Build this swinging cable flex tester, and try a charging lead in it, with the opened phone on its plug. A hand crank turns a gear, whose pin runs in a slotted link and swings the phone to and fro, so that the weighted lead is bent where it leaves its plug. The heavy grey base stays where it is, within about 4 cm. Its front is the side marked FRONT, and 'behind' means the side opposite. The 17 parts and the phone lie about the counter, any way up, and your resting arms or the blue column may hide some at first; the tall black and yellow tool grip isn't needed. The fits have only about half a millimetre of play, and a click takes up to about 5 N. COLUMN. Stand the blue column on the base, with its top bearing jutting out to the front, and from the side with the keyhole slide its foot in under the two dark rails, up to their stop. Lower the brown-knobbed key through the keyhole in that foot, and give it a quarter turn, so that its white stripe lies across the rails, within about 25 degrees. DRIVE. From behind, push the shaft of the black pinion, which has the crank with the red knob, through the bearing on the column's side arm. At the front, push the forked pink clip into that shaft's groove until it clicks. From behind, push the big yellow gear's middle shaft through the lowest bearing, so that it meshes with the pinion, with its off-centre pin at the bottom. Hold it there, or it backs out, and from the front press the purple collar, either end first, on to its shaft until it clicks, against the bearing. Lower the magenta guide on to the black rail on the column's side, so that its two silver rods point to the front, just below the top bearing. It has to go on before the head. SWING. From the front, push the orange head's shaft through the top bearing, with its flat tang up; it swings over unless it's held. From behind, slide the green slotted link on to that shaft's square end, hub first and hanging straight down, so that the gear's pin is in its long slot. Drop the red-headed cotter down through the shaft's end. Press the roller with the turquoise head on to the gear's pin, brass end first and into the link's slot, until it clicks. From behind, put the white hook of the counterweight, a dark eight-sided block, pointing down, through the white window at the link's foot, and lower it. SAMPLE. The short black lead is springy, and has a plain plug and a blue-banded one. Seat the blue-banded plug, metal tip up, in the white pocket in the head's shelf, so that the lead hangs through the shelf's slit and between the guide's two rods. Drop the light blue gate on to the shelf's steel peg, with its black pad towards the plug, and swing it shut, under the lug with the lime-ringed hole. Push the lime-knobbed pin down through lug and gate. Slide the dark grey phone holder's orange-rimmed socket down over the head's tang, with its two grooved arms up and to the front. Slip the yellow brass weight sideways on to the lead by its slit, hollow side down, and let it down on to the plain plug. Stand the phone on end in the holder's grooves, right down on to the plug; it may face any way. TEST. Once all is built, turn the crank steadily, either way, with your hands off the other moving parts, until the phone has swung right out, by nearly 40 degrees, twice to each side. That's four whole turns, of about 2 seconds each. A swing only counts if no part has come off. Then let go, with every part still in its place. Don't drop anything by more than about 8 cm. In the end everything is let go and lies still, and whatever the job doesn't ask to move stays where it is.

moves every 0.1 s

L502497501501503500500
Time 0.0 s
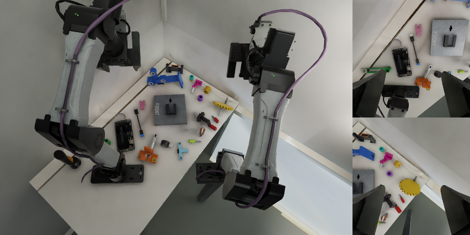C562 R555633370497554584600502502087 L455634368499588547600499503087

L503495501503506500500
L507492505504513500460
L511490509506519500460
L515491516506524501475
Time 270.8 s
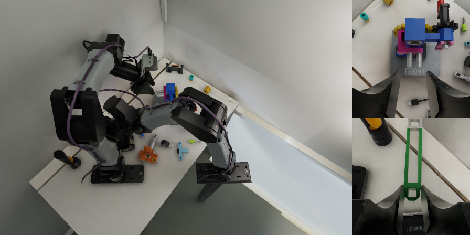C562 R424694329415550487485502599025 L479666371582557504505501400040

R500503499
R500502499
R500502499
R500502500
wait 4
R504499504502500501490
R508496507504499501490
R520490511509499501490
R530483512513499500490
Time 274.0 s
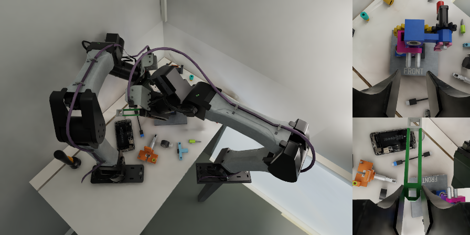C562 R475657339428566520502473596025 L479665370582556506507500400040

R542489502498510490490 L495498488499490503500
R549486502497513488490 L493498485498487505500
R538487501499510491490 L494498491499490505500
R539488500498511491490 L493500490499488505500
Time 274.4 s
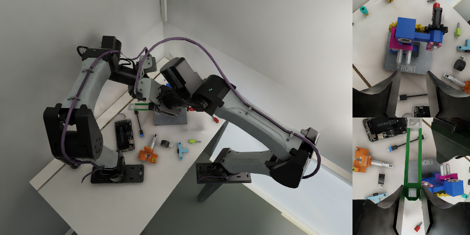C562 R485651341434571526509473596025 L478663365581558512517498401040

R544491500496513489490 L492504487497485506500
R549489502496516489490 L490505482497483507500
R552488501495518490490 L491502479498480508500
R553488502495520492490 L492506474496479508500
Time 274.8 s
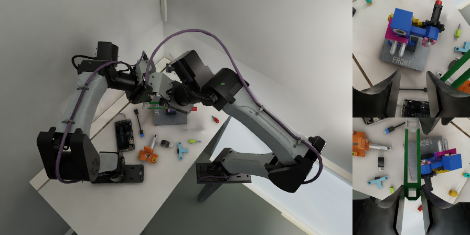C562 R497648340444578529518478596025 L476662360576560524531499405040

R546488504496519493490 L493510476494481507500
R546487509498523496490 L491516470491478508500
R547487509498525497490 L490520465490475509500
R549495503494527497490 L490520463492472509500
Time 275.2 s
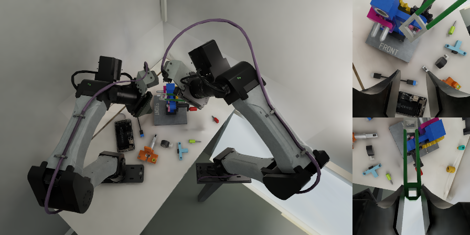C562 R510644345454579540539478589024 L476664347568566532547494412040

R546498500492527497490 L488517466494470509500
R543502500492527498490 L488519472494470508500
R541504500492527498490 L487521476494469508500
R539506501492527498490 L486523480494470508500
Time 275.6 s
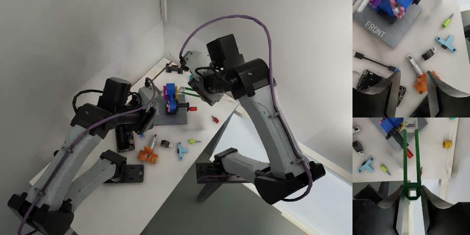C562 R523643348466582547562482576024 L476668334557571540563493422040

R537506501493527499490 L485522483495470508500
R535508504494527499490 L485522487496470508500
R534511505494528499490 L486521489498470508500
R532515506494528499490 L486520493499470507500
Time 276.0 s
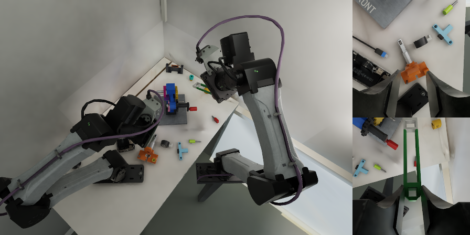C562 R533644350478583552580485558024 L476674325546578542574492433040

R531519508493527499490 L486518496501470506500
R523519507494520499490 L486513504503474504500
R518517507495516499490 L488513504503476504500
R515515507496514499490 L489515504503477505500
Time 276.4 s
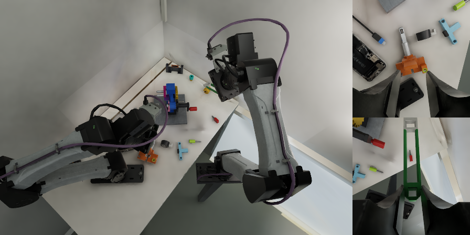C562 R539647352487585552589487543024 L474677321535581546585493448040

R513513506497512499490 L492514503504482505500
R510512505497509498490 L492514504504483505500
R507510503497506498490 L492511506505484504500
R506509502497505498490 L492511505505485504500
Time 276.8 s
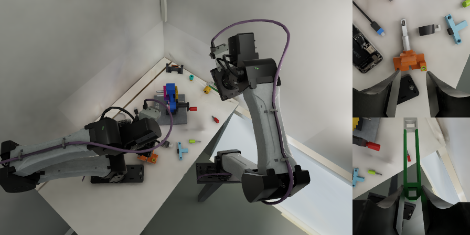C562 R540648353490584553592487537024 L474681318528584547590494458040

R505509502496504498490 L493510506505487504500
R505509502496503499490 L493510507506488504500
R504508501497503499490 L493510507506489504500
R503505500 L493508507506491503500
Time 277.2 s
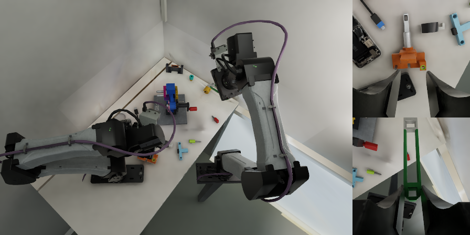C562 R541650353493586550593487536024 L474683317522585547594495465040

R502502500 L493507508506492503500
L493506509507493503500
L494505509507495503500
L494504510507496504500
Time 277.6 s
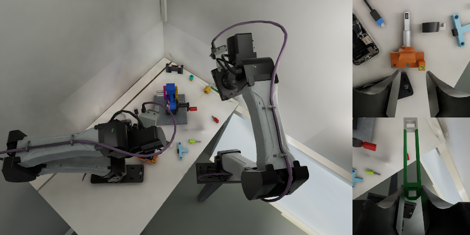C562 R541650353493586551593487535024 L474684316521585548595494469040

L494503510507497503500
L494503510507497504500
L494503510507498503500
L495502510507498503500
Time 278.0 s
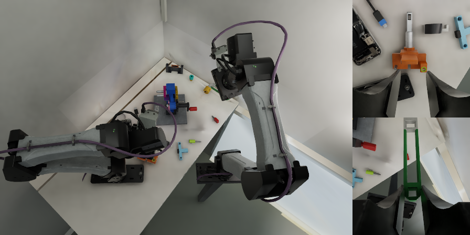C562 R541650353494586551593487535024 L473685317519585550595496470040

L496501508506499502500
L498499506504499501500
L499499503
hold
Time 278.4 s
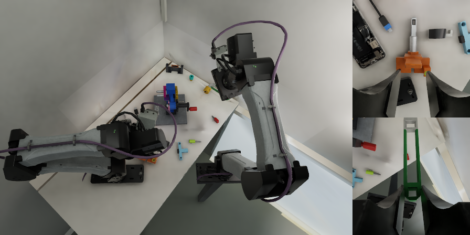C562 R541650353494586551593487535024 L472685319517583554596499471040

hold
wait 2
L500504500
L501506501
L502513502
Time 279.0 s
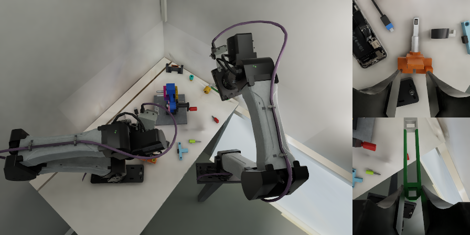C562 R541650353494586551593487535024 L471686319515583554596501471040

L503516503500500500500
L506513504
L509510505
L511508505500501496500
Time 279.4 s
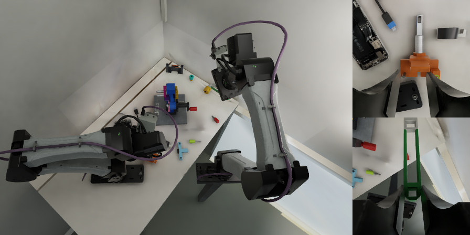C562 R541650353494586551593487535024 L470691319512584554596504472040

L510508504500501497500
L510506503500502497500
L510505503500502496500
L510506503500501496500
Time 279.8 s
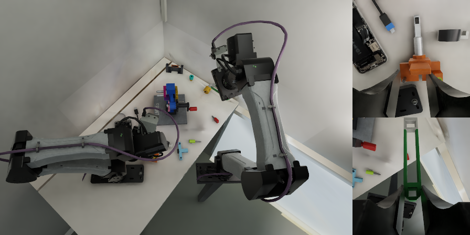C562 R541650353494586551593487535024 L471694320512583554596504472040

L509505503500501496500
L509503502500501496500
L509502502500501496500
L509501502500501496500
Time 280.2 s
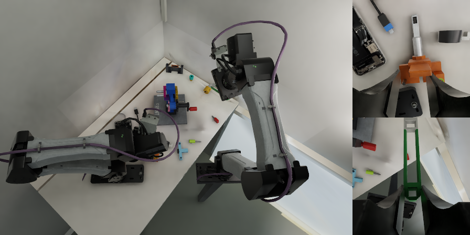C562 R541650353494586551593487535024 L471695320512583554596504472040

L508500502499501496500
L508499502499501497500
L508499502499501497500
L508499501499502497500
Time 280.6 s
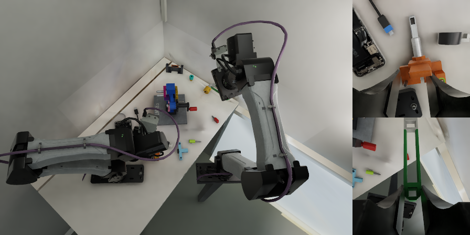C562 R541650353494586551593487535024 L471695321513583554596504472040

L507499500499501497500
L506500499
L504500498
L502500498
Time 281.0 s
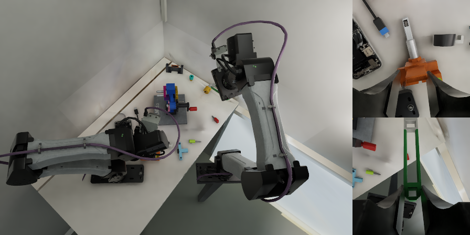C562 R541650353494586551593487535024 L473695321515583554596501471040

hold
hold
hold
L499500500500500500475
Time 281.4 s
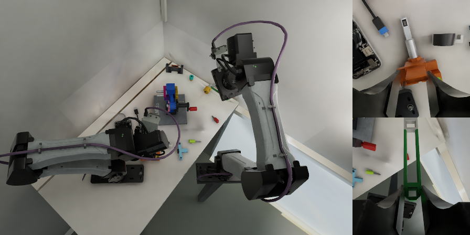C562 R541650353494586551593487535024 L473695321515583554596501471035

L499500500500500500475
L499500500500500500484
L499500500500500500487
L499500500500500500486
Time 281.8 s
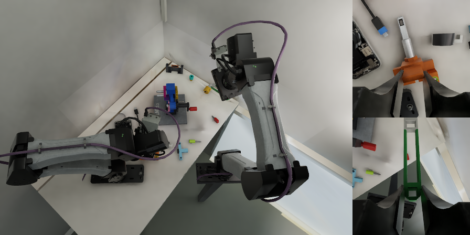C562 R541650353494586551593487535024 L473695321516583554596501471029

L499500500500500500486
L498493500
L498485500
L498474500
L499463501
L500469501
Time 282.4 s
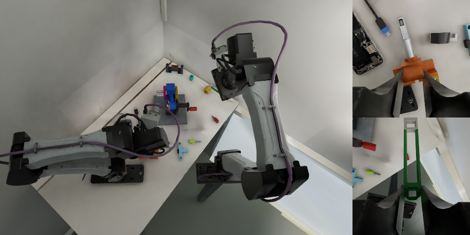C562 R541650353494586551593487535024 L474689321517583553596500471029

L498482501
L495493500
L496494500
L498494501
